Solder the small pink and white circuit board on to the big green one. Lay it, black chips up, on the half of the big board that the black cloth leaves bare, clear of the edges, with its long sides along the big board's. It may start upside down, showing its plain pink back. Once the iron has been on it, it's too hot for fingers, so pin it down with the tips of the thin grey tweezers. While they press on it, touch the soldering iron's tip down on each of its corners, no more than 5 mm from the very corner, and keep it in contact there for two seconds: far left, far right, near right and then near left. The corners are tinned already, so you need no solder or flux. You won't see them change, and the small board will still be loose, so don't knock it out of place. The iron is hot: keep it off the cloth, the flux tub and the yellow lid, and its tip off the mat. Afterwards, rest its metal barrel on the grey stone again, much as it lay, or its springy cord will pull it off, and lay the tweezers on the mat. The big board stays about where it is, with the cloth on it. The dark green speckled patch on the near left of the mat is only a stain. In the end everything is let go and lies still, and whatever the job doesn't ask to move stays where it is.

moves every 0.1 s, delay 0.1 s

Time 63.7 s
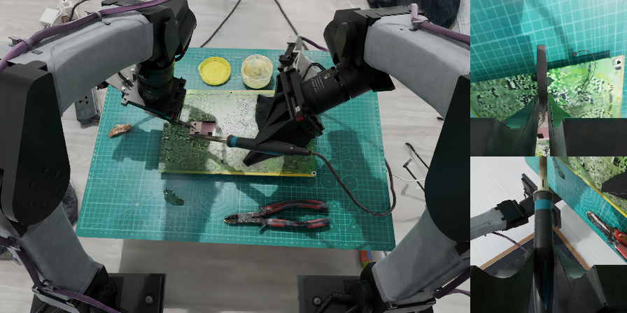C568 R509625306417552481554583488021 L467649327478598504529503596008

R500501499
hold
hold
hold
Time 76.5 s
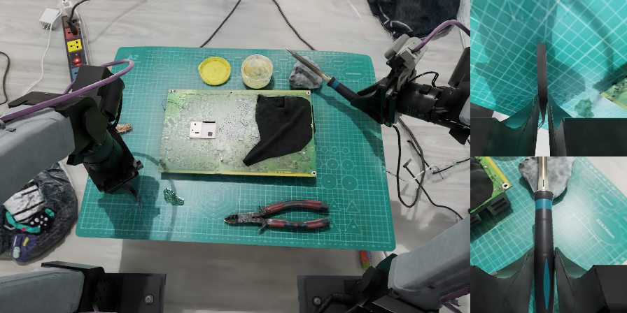C568 R560646340428540557562502578021 L448653294495600505584502555008

L500498502
L500499502
L500499502
L500499502
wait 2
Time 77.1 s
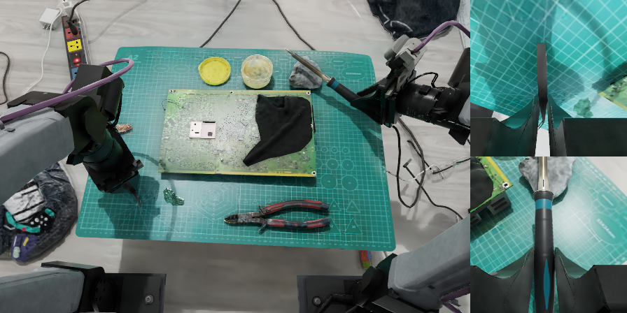C568 R560646340428540557562502578021 L448653294495600505584501555008

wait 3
R501501500 L500502500
R501502500 L500503499
R502504501 L500506499
R502506502 L500509498
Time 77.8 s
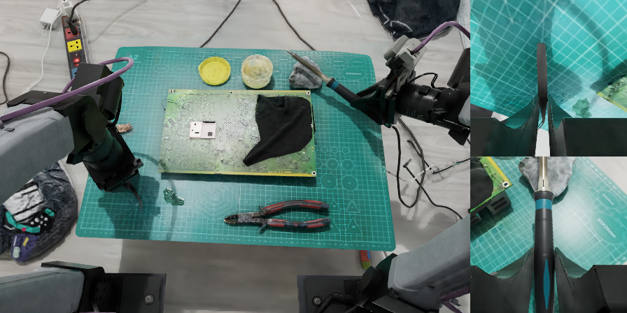C568 R560647340428540556562502578021 L448653295495600506584501555008

R502507502 L499511496
R502507502 L499514492497500500493
R502506501 L499515489496500500493
R501505500 L498517486494500501493
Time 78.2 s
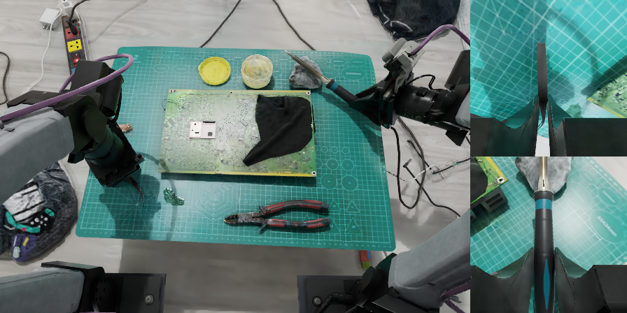C568 R560649340428540557562502578021 L449653298495599511584498555008

R501504500 L498516485493500501493
R501502500 L498515485493500501493
L498513485494500501507
L498512485494500501500
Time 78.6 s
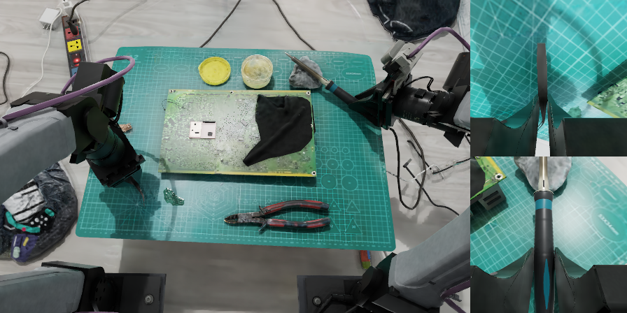C568 R560650340428540556562502578021 L449654298495599511584498555008

L498512485494500501500
L498512485494500501500
L499510488495500500500
R501500500500500500508 L499506493497500500514
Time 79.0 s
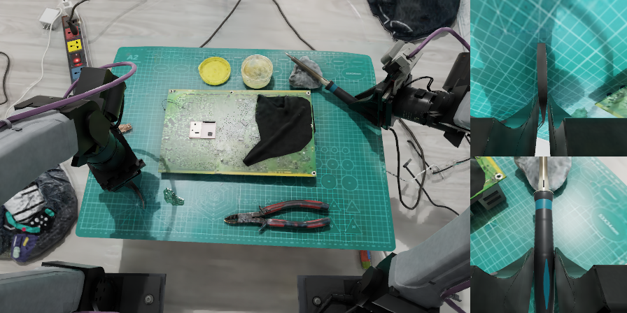C568 R560650340428540556562502578021 L448656296495600507584500555008

L500502497
L500501499500500500496
L500500500500500500488
L500500500500500500494
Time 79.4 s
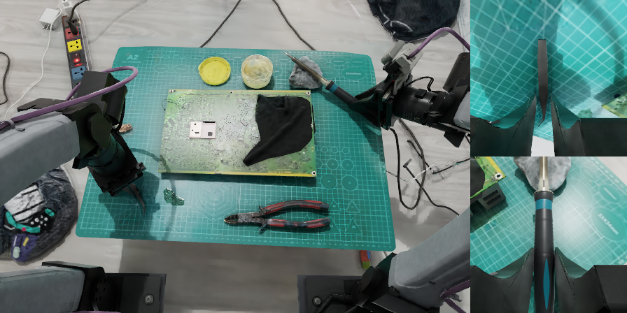C568 R561650340428540557562502578021 L448657295495600506584501555012

hold
hold
hold
R500500500500500500514 L500500500500500500508
L500500500500500500508
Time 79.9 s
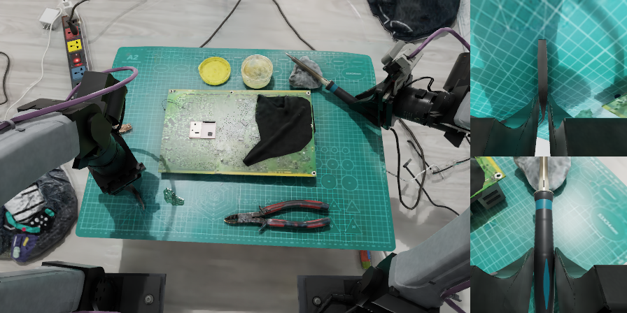C568 R561650340428540557562502578023 L448657295495600506584501555010

R500500500500500500496 L500500500500500500505
R500500500500500500488
R500500500500500500493
hold
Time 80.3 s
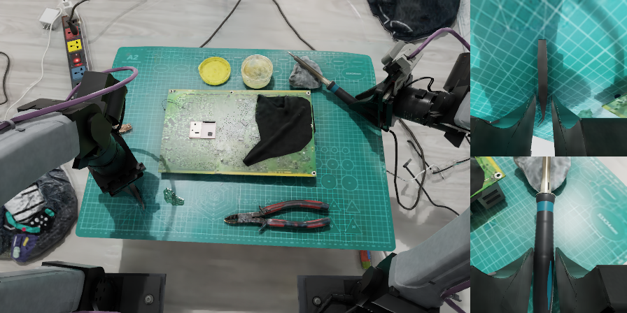C568 R561650340428540557562502578022 L448657295495600506584501555016

hold
hold
L500498500500500500513
L500496500500500500513
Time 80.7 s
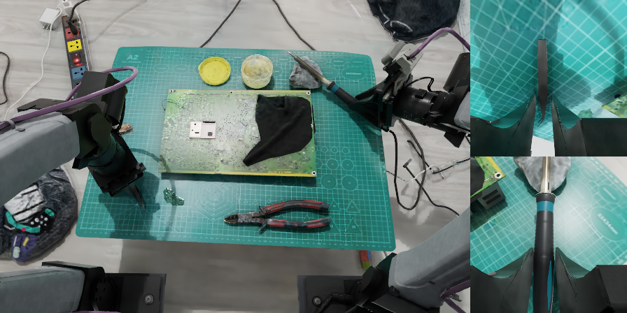C568 R561650340428540557562502578022 L448657295495600506584501555019

L500485500500500500512
L500473501500500500506
L501458508503500500500
L502448517508500499500
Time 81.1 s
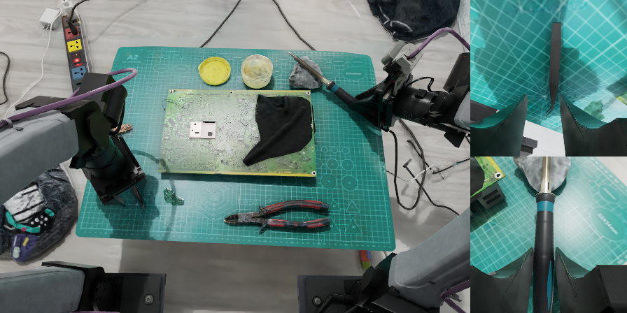C568 R561650340428540557562502578022 L448654291494600499584506555034

L502454517509500499500
L501464514508500499500
L501477510506500499500
L501484509505500499500
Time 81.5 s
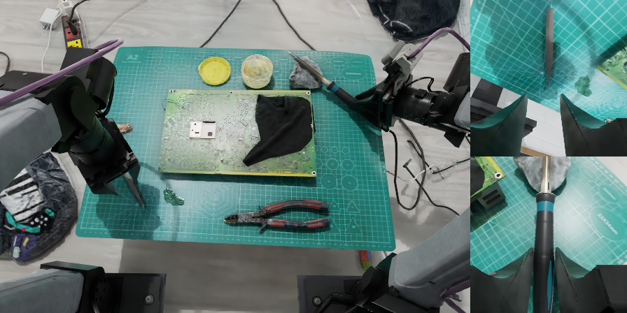C568 R561650340428540557562502578022 L448643293494600502584504555034

L501487509505500499500
L501487509505500499500
L501488508505500499500
L501488508505500499500
L501490507504500500500
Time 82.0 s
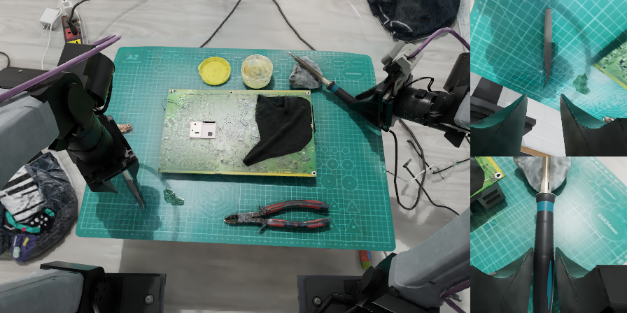C568 R561650340428540557562502578022 L448642294495600504584502555034

L501494504
L500498501
hold
hold
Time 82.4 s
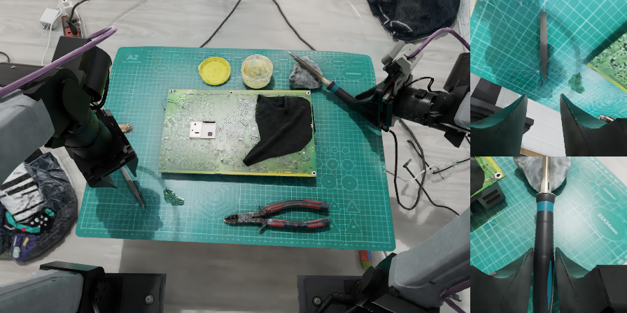C568 R561650340428540557562502578022 L448640295495600506584501555034

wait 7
R500500500499500500506
R500500500500500500506
hold
hold
hold
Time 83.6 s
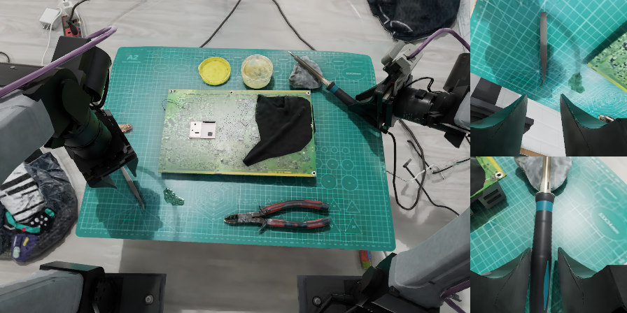C568 R561651340428540556562502578028 L448640295495600506584501555034

hold
R500500501500500500508
R500500501500500500508
R500500501500500500505
hold
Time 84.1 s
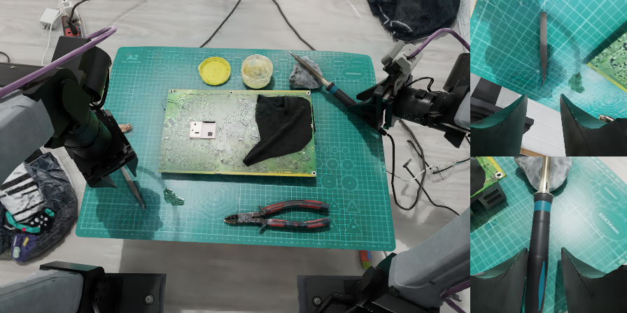C568 R561651340428540556562502578035 L448640295495600506584501555034

hold
hold
R500496501500500500509
R500493501500500500509
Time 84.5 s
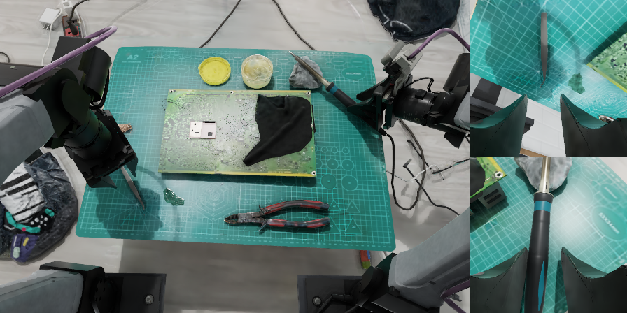C568 R561651340428540556562502578037 L448640295495600507584501555034

R500481501500500500508
R500469501
R501455503503500498500
R503446506505500497500
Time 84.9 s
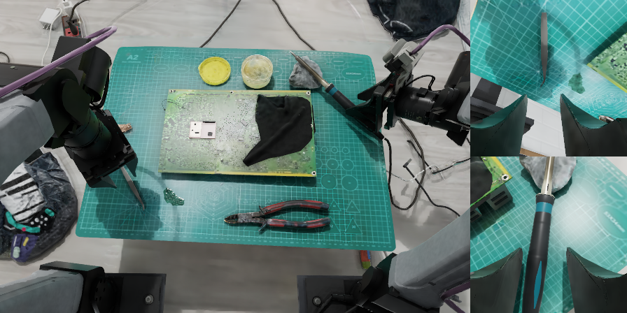C568 R560648339427541555562507578047 L448640295495600507584501555034

R503453506506500497500
R502464505505500497500
R500478501503500498500
R500484501
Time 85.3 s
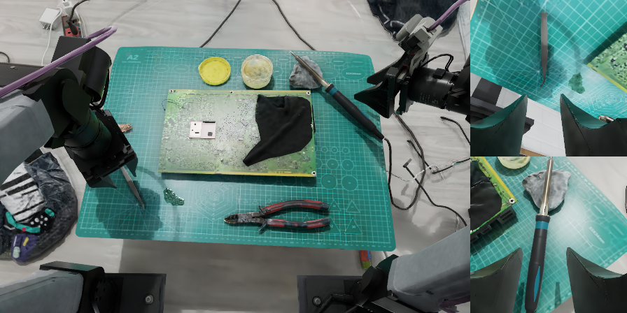C568 R561637340427541556562504578047 L448640295495600507584501555034

R500487501
R500487501
R500487501
R500487501
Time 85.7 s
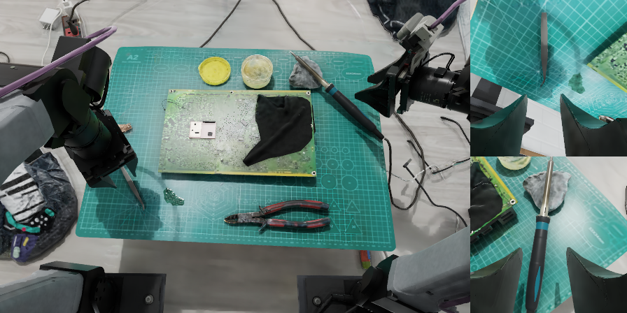C568 R561636340427541556562504578047 L448640295495600507584501555034

R501489501
R500494501
hold
hold
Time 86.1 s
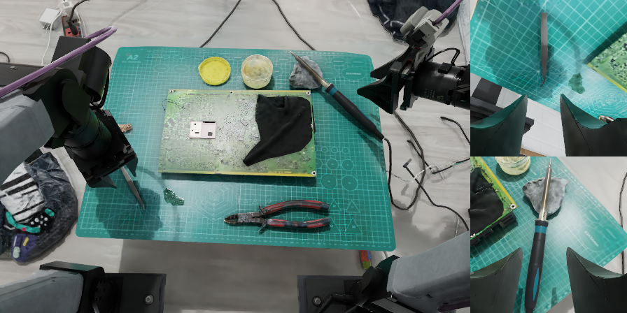C568 R561633341428540557562502578047 L448640295495600507584501555034

hold
hold
hold
hold
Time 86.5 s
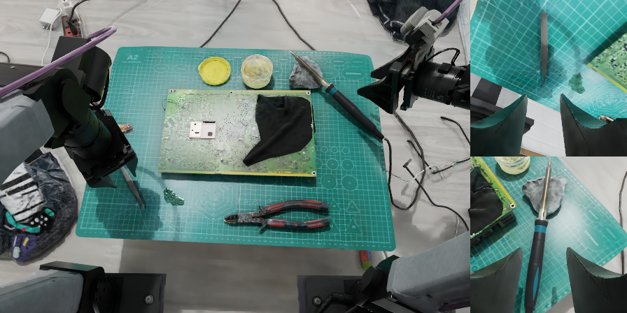C568 R561633341428540557563502578047 L448640295495600507584501555034

hold
hold
hold
hold
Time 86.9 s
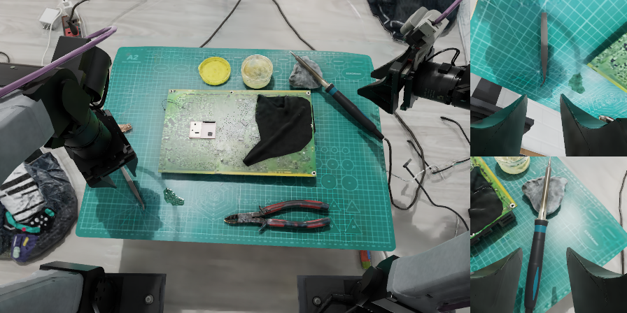C568 R561633341428541557563502578047 L448640295495600507584501555034

hold
hold
hold
hold
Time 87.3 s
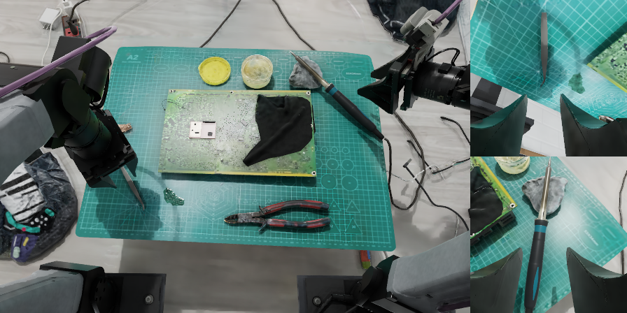C568 R561633341428541557563502578047 L448640295495600507584501555034

done
